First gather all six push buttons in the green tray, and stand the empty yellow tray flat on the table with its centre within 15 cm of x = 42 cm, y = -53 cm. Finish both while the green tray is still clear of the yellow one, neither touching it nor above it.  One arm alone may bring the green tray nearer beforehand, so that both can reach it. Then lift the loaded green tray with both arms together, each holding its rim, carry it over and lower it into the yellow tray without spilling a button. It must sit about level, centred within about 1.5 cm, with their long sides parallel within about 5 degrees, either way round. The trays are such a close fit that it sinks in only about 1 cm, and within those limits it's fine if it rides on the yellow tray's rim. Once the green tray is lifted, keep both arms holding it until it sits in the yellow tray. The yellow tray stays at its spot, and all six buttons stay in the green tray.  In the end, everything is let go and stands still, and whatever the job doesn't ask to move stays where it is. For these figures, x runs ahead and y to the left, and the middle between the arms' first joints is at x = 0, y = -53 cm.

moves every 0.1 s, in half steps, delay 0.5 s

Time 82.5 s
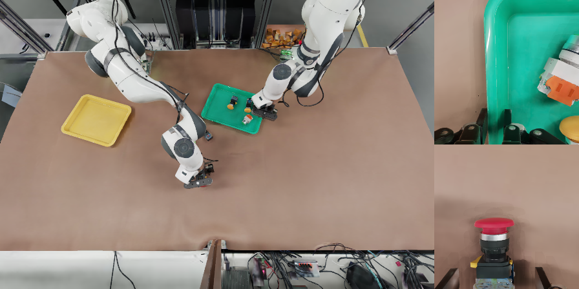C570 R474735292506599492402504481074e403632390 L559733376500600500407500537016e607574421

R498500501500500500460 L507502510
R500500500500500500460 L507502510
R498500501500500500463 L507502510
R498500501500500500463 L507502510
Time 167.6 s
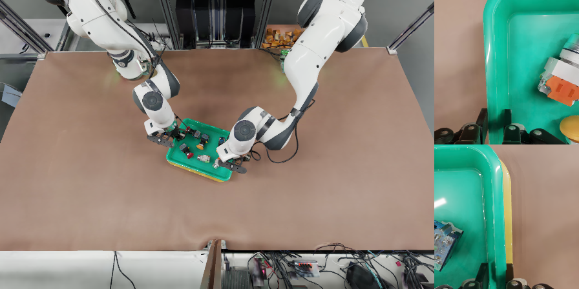C570 R442722339500600502407499536018e391583415 L517723311500600502407499536016e590609393

R486518504 L487510499
R486518504 L487510499
R488514503 L488506499
R488510503 L490502498
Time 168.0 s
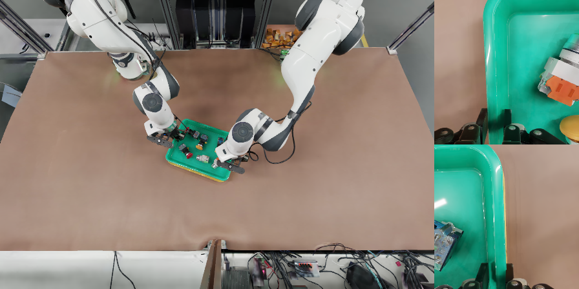C570 R441726339499600502407499536018e391583414 L515726312499600502407499536016e589611392

R491510504 L490502498
R491510504 L491502500
R491510504 L491502500
R491508504 L491502500
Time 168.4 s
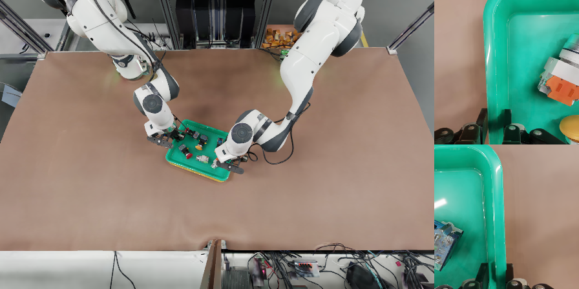C570 R440727340500600502407499536018e391584413 L515728312499600502407498536016e588612392

R491508504 L491502500
R491508504 L491502500
R491508504 L491502500
R491508504 L491502500
R491506504 L491502500
R491506504 L491502500
R491506504 L492502501
R491506504498500501535 L492502501497500499536
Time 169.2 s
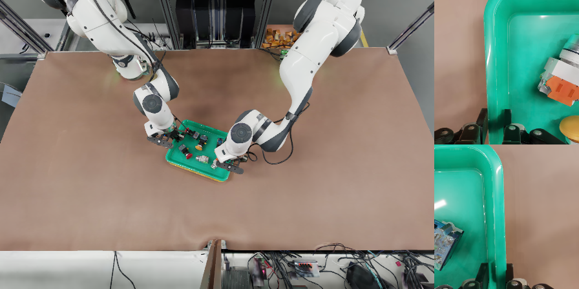C570 R440728340500600502407499536018e391584413 L515728312500600502407499536016e588612392

R491506504498500501535 L492502501497500499536
R491506504498500501535 L492502501497500499536
R495504502497500499524 L496502500497500499526
R499500498496500500511 L503504497497500499513
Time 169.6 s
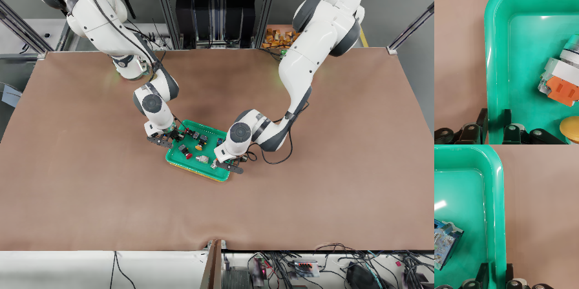C570 R440728340500600501407500536018e391584413 L515728312500600501407500536016e587612392

R500500500 L508504494
L508504494
L508504494
L507504497
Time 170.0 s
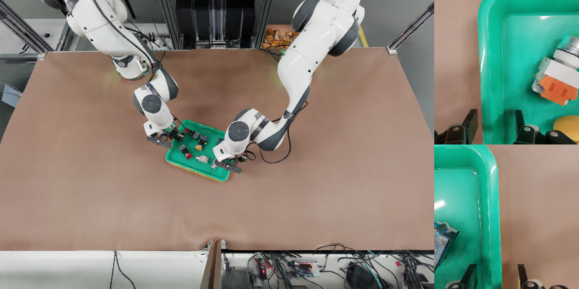C570 R439729340500600502407499536047e391584413 L513728312500600501407500536044e587612393

L507504497
L507504497
L507504497
R501496502 L507504497
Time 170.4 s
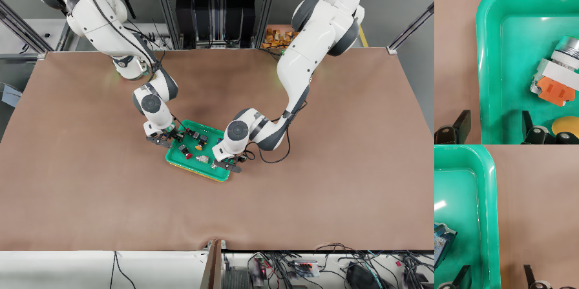C570 R439729340500600501407500536053e391584413 L513728312500600500407500536052e586612393

R504476500 L510484498
R506454499 L511464500
R505432498 L512442501
R500416500 L512422503
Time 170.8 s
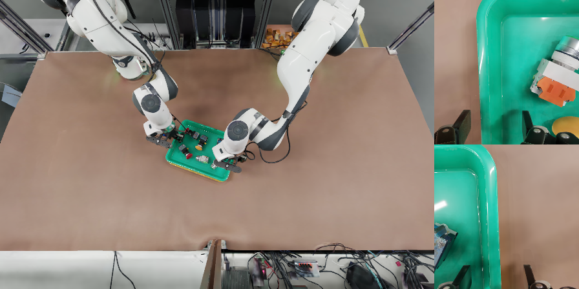C570 R439729340501600501407500536053e391584413 L513728312500600500407500536052e586612393

R485390506 L524390505
R473370514 L539366509
R450360524 L560354506506500499500
R430356535 L574354504509502500500
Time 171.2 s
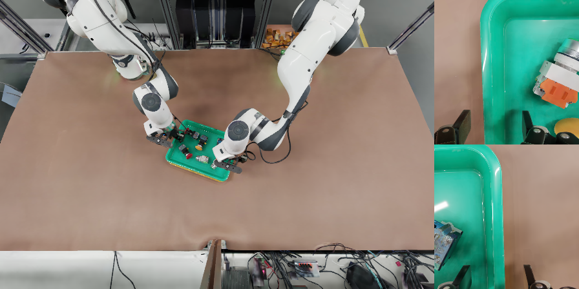C570 R440727340501600499407501536053e391583414 L513727311500600499407501536052e587611393

R427380537 L575382511509504500500
R431404537 L565410517512504501500
R454444529 L540450531512506503500
R474474520 L517478538513506505500
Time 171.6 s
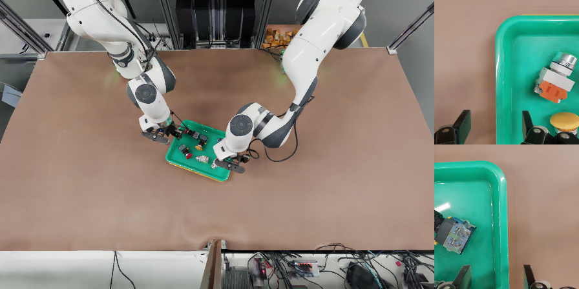C570 R440713339501600499407501536053e387577421 L515713307501600496406502535052e589606395

R488492512506498499500 L503494542513506505500
R492500508506498499500 L499500542513506505500
R495498504 L500498539511504506500
R495498502 L500494535511504506500
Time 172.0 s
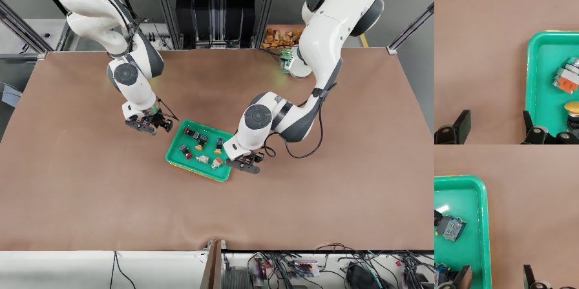C570 R431695342500600498407501537053e379570432 L525695302502600495406504533052e594598398

R496496502 L500492535511504506500
R496496502 L499492533511504506500
R496496502 L499492533511504506500
R496496502 L499492533511504506500
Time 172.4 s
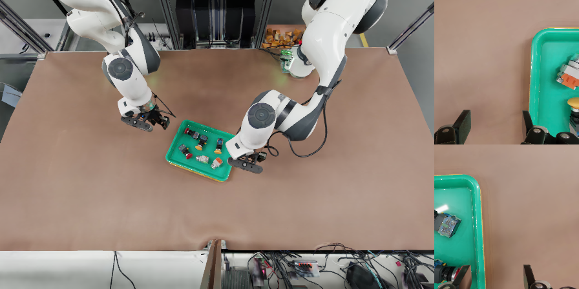C570 R429693344500600498407500537053e377568435 L526694303503600496406504534052e596596398

R496496502 L499492533511504506500
R498496501 L499492533511504506500
R504496500 L504492529508504503500
R509494500 L507492521505504502500
R509496500 L506492513
R509496500 L504494509
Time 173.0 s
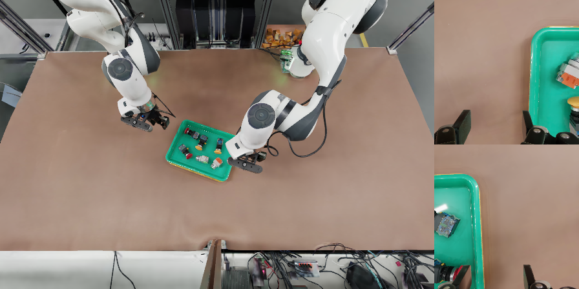C570 R428694344499600499407500536053e377568435 L526694304502600496406503534052e596596398

R506498499 L501498508
R506498499 L501498506
R506498499 L501500506
R506498499 L502498504
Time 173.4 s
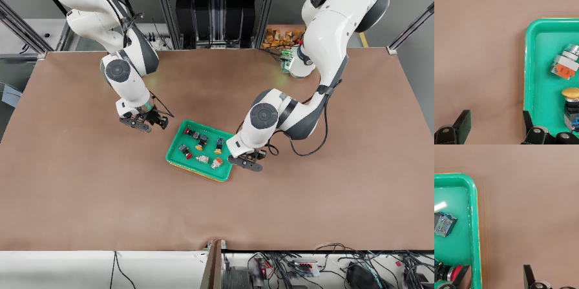C570 R428693344500600500407500536053e377568435 L526694306500600499406501535052e596595399

R506498499 L502498504
R506498499 L502498504
L502498504
L500498504
L502498504
hold
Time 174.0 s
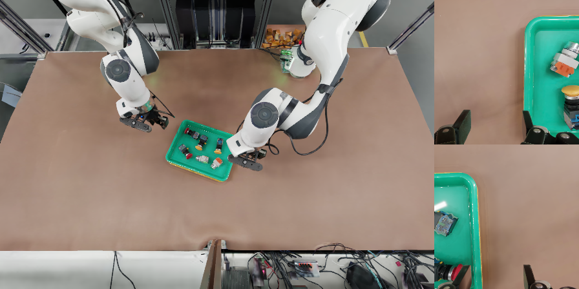C570 R428693344500600500407500536053e377568435 L526693307500600500407501536052e597595399

hold
hold
hold
hold
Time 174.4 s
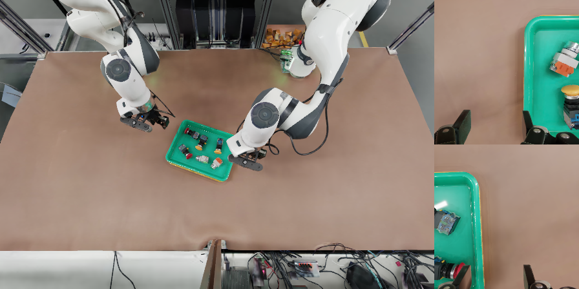C570 R429693344500600500407500536053e377568435 L526693307500600500407500536052e597595399

hold
hold
hold
hold
